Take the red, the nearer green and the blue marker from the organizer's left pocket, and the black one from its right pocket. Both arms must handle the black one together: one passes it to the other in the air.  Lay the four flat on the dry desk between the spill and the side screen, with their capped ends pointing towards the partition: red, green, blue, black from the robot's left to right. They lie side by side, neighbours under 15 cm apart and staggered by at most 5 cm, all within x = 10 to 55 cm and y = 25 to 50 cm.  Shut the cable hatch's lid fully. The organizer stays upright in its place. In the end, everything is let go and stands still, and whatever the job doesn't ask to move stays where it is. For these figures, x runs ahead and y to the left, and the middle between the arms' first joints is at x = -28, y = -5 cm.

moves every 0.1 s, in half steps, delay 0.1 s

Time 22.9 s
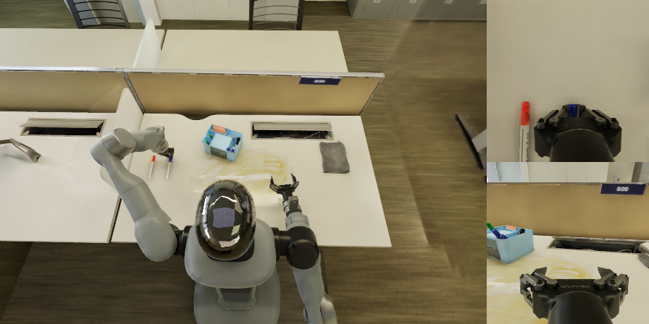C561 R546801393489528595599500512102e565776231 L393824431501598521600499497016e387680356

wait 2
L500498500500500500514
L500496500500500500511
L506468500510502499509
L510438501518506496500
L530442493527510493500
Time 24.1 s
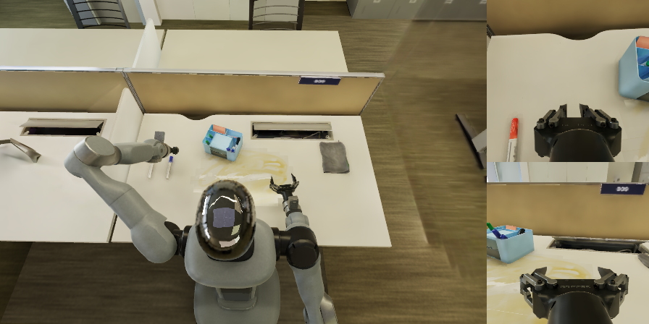C561 R546801393489528595599500512102e565776231 L407806433513581557599495484026e375671341

L561466487534512491500e455524463
L565466488535510490500
L564470487532510490500
L561476484531512491500
L555484487533512493500e477550503
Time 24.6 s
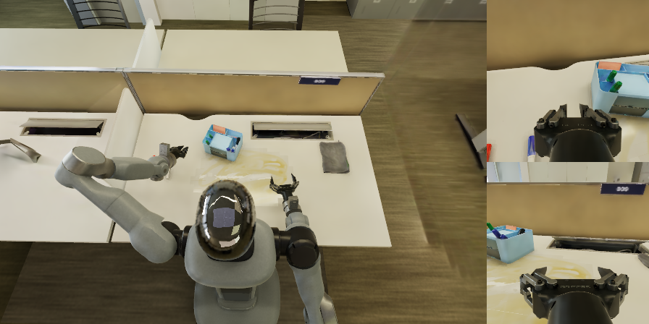C561 R546801393489528595599500512102e565776231 L422796433525557578596496472026e368678337

L555492487533510493500e475566506
L552498490532508490500
L555500493532510490500
L528508494518506496500e484560504
L523508497517506497500e477564492
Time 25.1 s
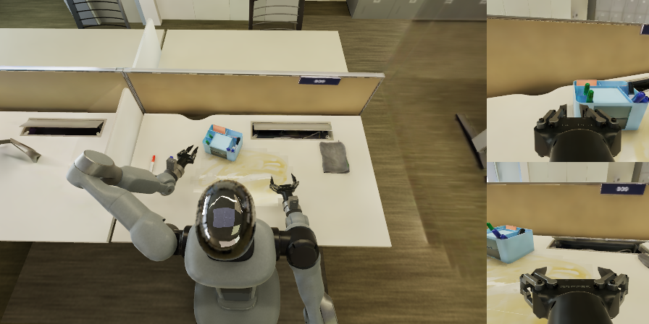C561 R546801393489528595599500512102e565776231 L435795430536532588593499462026e365693341

L523498503523504494500
L528504500520506494500
L516504501511502497500e480554480
L503502503510500499500
L511498500511502497500
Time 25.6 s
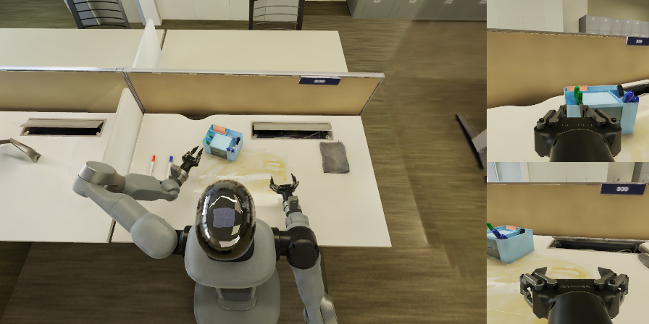C561 R546801393489528595599500512102e565776231 L440794430540517590591502459026e362707339

L513502501510502499500e489544486
L510502501510502499500
L506500503510502499500
L510500501510502499500e490544482
L506500500508500497500e490542479
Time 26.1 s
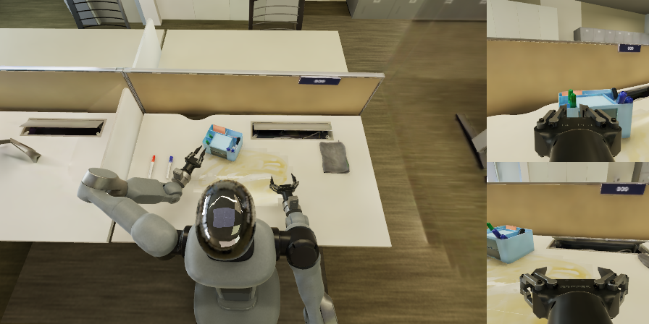C561 R546801393489528595599500512102e565776231 L445794430544507589590504456026e360716337

L496504501
L494500503
L494498503
L496498501
hold
hold
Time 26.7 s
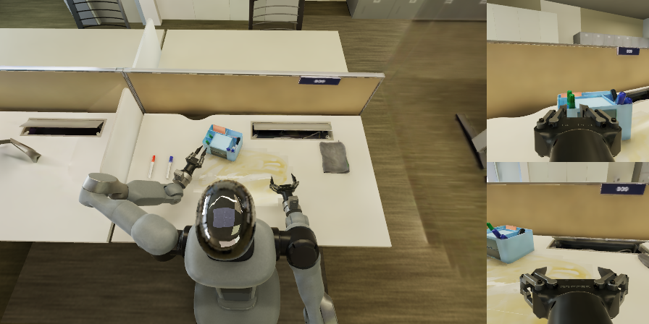C561 R546801393489528595599500512102e565776231 L445795430543506590590504456026e360720336

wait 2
L506498514
L511498531
L517496537e503524500
L514496534e499532490
L506502525
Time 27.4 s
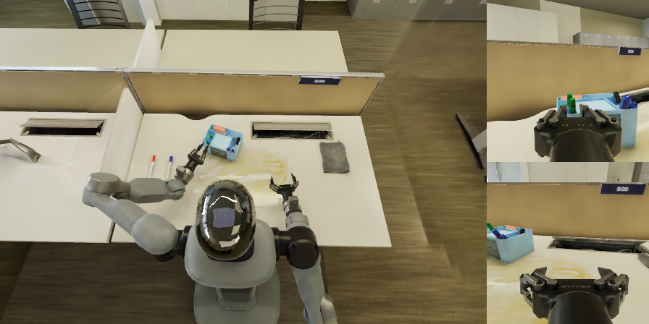C561 R546801393489528595599500512102e565776231 L447794437543506590590504456026e360723336

L506502523
L509502511500500500474
L506502503500500500474e499514493
L503504500499500499484e496514490
L499504499499500499485
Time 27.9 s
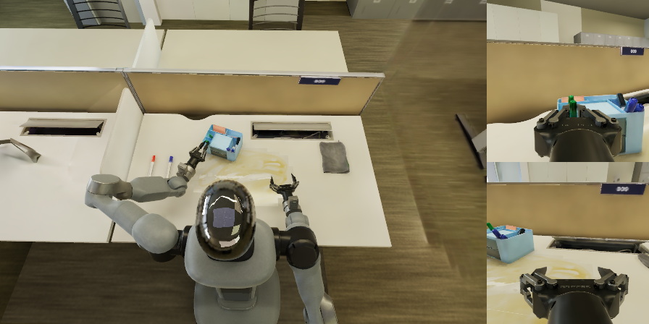C561 R546801393489528595599500512102e565776231 L448794439543505590590504457016e360725335

L500504500500500500485
L497476494
L493448490
L493412482
L498394473e456474422
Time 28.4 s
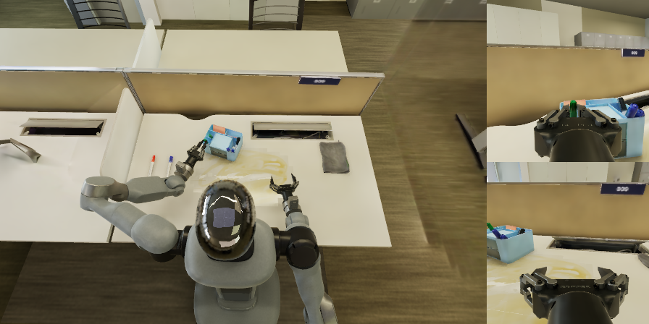C561 R546801393489528595599500512102e565776231 L446783437542506590590505457016e356721328

L501382470e457478412
L500384469
L506428480
L508468491
L506496497
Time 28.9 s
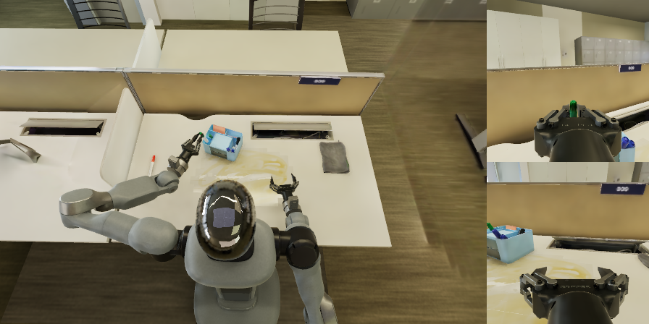C561 R546801393489528595599500512102e565776231 L445766433543505590590504457016e349716316

hold
hold
hold
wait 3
L484502496489496503490
L467506490479494504490
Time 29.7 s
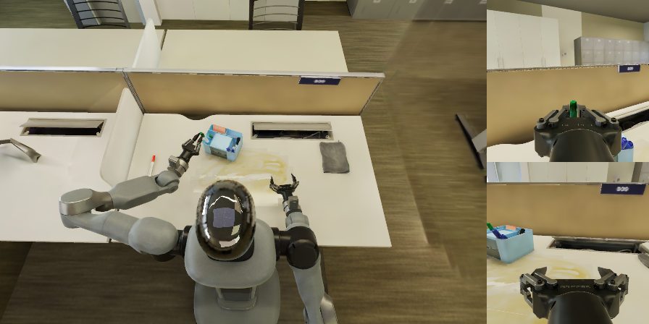C561 R546801393489528595599500512102e565776231 L444767432542510590591503458016e349716313

L458498486473492504490
L450502485467488507490
L448502485469488506490
L446510486469490506490
L442520490470490507490
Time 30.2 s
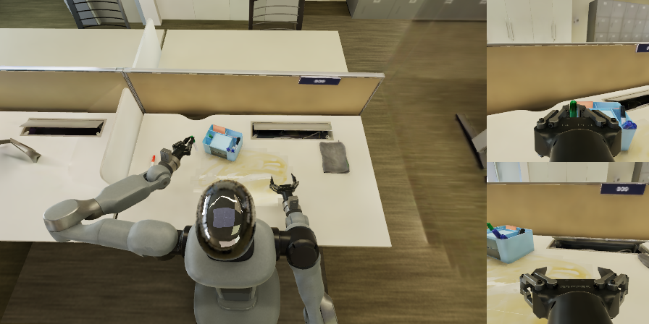C561 R546801393489528595599500512102e565776231 L430771428532539587594497467016e346712302

L442522496475490506490
L438530497475490506490
L436532499476490507490
L436530499477490506490
L435532500475490506490
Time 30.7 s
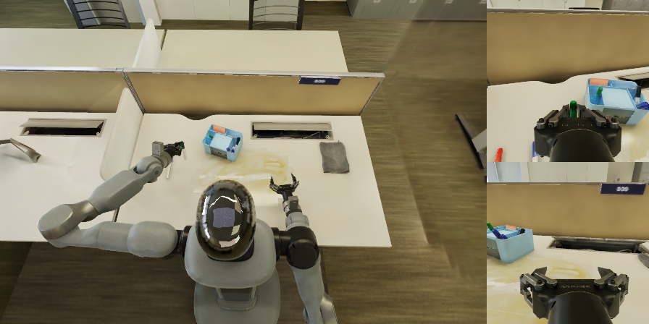C561 R546801393489528595599500512102e565776231 L416779426523560576597495475016e345711298

L434534502476488507490
L435532503476490507490
L439534499475490506490
L435530503477490506490
L438534500476490507490
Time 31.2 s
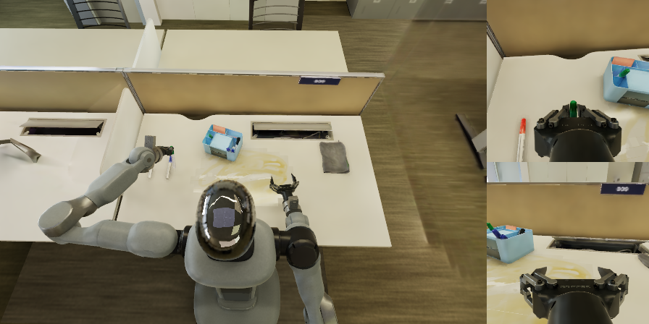C561 R546801393489528595599500512102e565776231 L401789424513578561599495484016e346709302

L435534500475488506490
L436534502475490506490
L431536499475490509490
L424542497473490510490e531398568
L417540502475488511490e540404573
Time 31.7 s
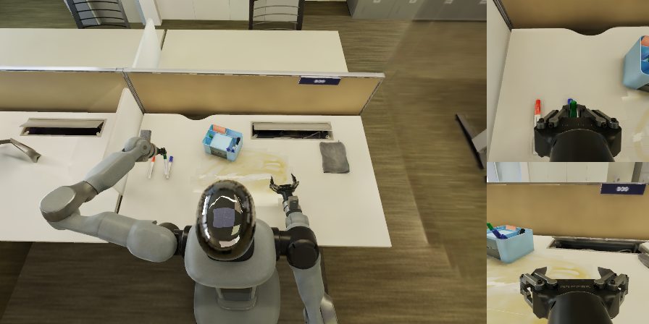C561 R546801393489528595599500512102e565776231 L389799422506591542600496493016e350700313

L438546514483490509490
L460552526490494504490
L477560523494498503490
L487552527e537484562
L490534513e533476547
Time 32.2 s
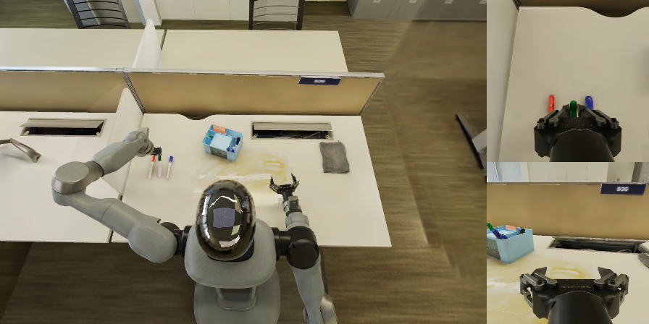C561 R546801393489528595599500512102e565776231 L382811427503594534600498497016e357689328

L487532504
L490534507
L493536507
L493522504e523490528
L493520501e524484527
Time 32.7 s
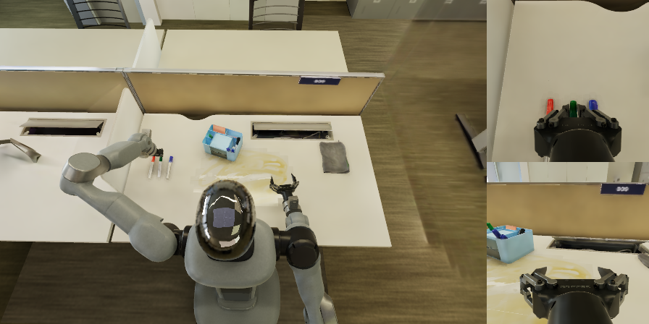C561 R546801393489528595599500512102e565776231 L381818429502594534600499497016e362688336

L493518501
L492518503
L494518503
L496518504e518496521
L497518503e520494523
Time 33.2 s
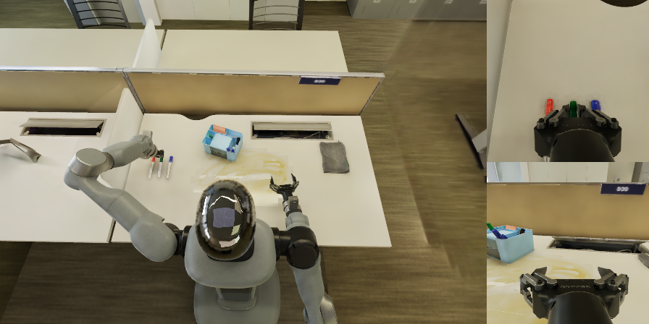C561 R546801393489528595599500512102e565776231 L381822430502594534600499497016e366687340

L494516500
L494510500
L494506500
L496504499
L496502499
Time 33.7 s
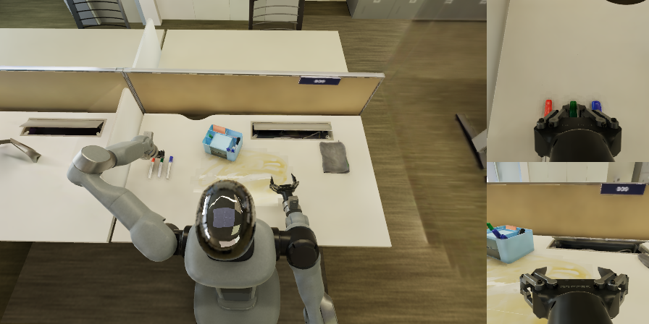C561 R546801393489528595599500512102e564778234 L380824430501594534600500497016e367686341

L496502499
L496502499
L497502500
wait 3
R484492516493500499489 L497498500500498500514
R470484533484498499489 L497496500500500500511
R458460548484498499479 L506466500506502494509
R458458551483498497485e522554603 L511436503511502491500e477470455
R459458547487498499478e628512627 L534432500514504489505e474470449
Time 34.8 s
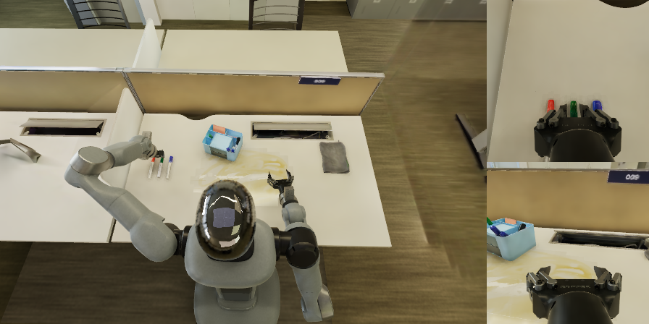C561 R540799399489543590599501512081e571781247 L380818430503593537600498497026e365685338

R465464541489496497485 L554442497516506487505
R469478531486494492491 L559448494514504486500
R469474534490494493485e616450649 L558448496516504487506
R469472534491496494487 L561446498516506487505
R473478535489498494491 L562448494516506487500
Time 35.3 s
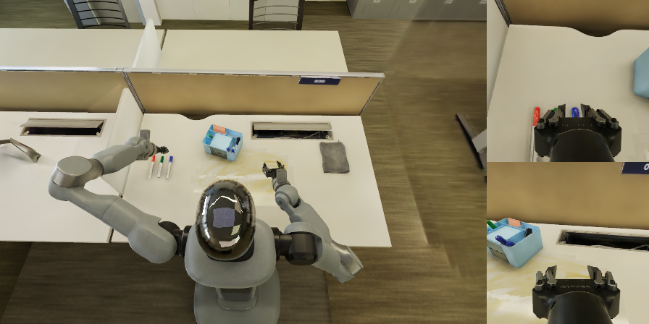C561 R532793407489554583599501513057e598776280 L392804430514586549599488492034e359681325

R470478535489500497487e532464624 L559446497516506487506
R475478537490502496489e517466616 L561446496516504487505
R473480535490500496493 L559446497517504486500
R469480537492502497490 L562446494516506487506
R468482535493506499491 L561446496516506487505
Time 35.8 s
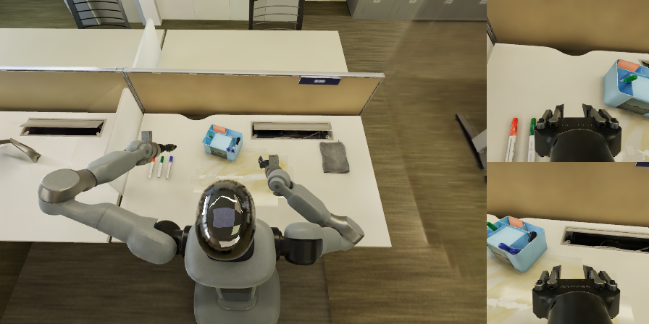C561 R524790415491564576599500511042e601771307 L405791430525576560597479486040e353684315

R465484533493504499493 L561444498516506487500e476536459
R462488530493506499492e466488579 L561450496517506486505e477546460
R462488533494510500494 L565446497518506484505
R462490530494508500500 L562450497517506486500
R455492531494512500495e473448595 L564458496517506486500
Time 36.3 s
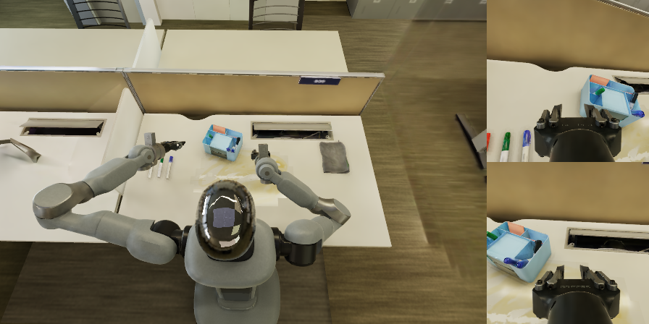C561 R515787422496569572600500505031e592764329 L419779429535563569593471479047e349692307

R448494536496518499500e508350646 L568462497520506483500
R448490541500520494500 L571476494523508483500e494530500
R461488545503522492500 L572486493523508483500e499524513
R451492541503522494500 L572496490521508482500
R449492540503524494500e400356589 L572498493521508482500
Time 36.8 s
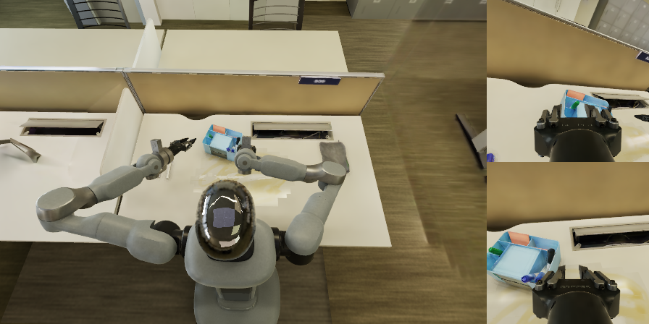C561 R501788429509572569599502485027e583735357 L436772429547541578587463467048e349696309

R470492527503514494500e432398551 L544504493513506490500
R476488530504512496500 L538502493511504491500
R473500524501516499500 L541496498514504489500
R462500521503514500500e427454526 L545502494513506490500
R480496517501510499500e451454516 L527500498508504494500
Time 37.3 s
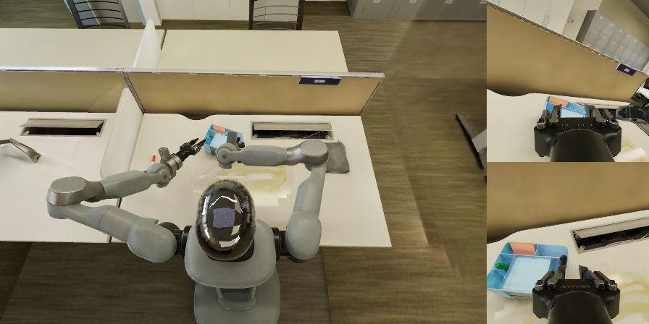C561 R492788434520571567596501471027e567717369 L446773428553526581582460459048e351696318

R492502517 L511500500e497514500
R496510516501504499500 L501496501e493516490
R497514511e476474504 L497496503
R494516509500504500500e475466506 L500496503
R499504516
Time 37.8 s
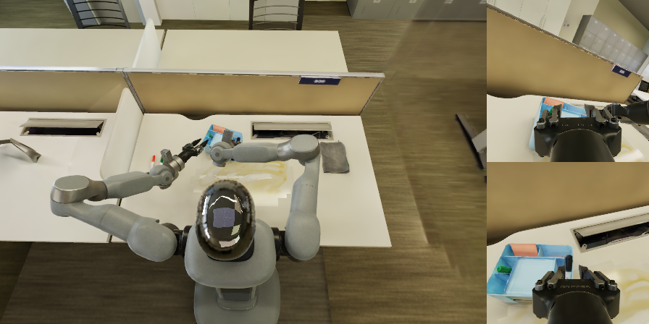C561 R490790437523571567595500468027e559711371 L448773428554524580581459457048e352698320

R497508511
R497510508500504500500
R496510504e477478503
R497506503e483474503
R501494507 Le496508493
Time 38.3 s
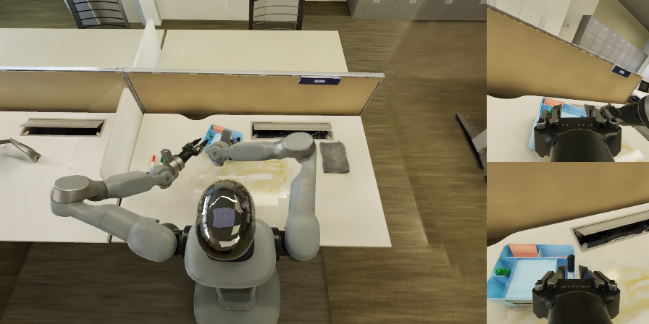C561 R489792438524571566594500466027e555708371 L448773428555524580581459457048e352698320

R501498504 Le496508493
hold
hold
hold
hold
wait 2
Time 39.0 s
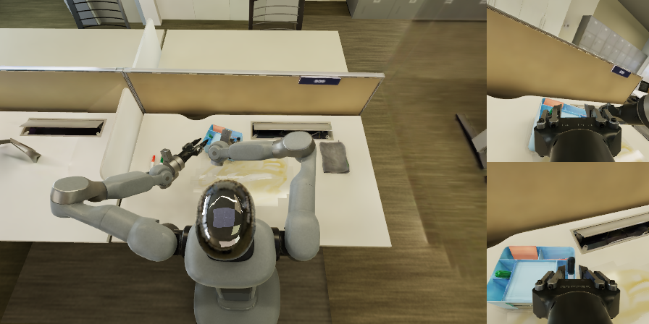C561 R489792439524571566594500466027e554707372 L448773428555524580581459457048e352699320

hold
R504512513
R507522524
R513530524
R510530521
R509526517e493506501
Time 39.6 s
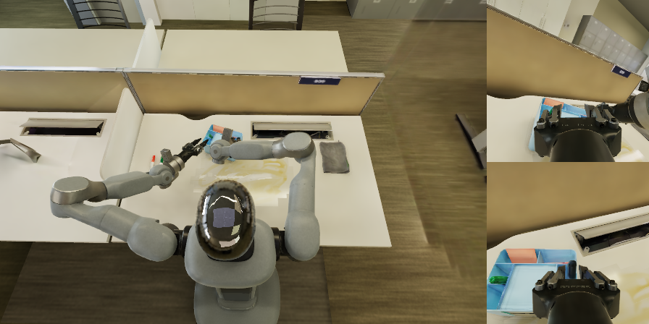C561 R491796444524571567594500466027e554709372 L448773428554524580581459457048e351699319

R509524514e493502501
R506510508501500499473
R504502504501502499473
R500502500500500500484
R500502500500500500485
